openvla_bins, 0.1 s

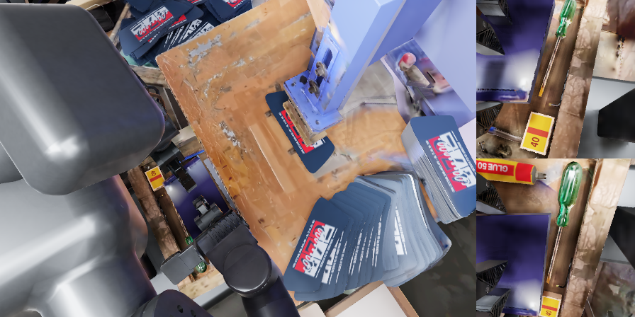R -64 132 980, -15 -5 99, -61 -78 -13, 60. L -131 48 1004, 21 47 86, -60 -63 49, 60. Camera 957, 0 -24 -97

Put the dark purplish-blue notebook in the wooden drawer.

128 129 130 128 128 128 145 128 129 130 128 128 128 144
